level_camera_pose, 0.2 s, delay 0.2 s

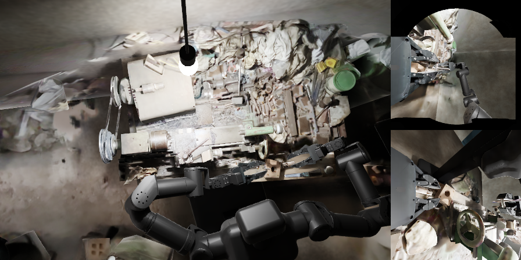R 490 1395 -49, -70 60 -39, -39 13 91, 34. L 309 1237 -74, 94 23 25, 27 -2 -96, 31. Camera 1490, 0 100 8, 100 0 0
R623849238430560461461513591034 L577809231594523525527498404031

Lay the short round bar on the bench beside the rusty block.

R606827241432541439441519579033 L577809231594523525527498404000
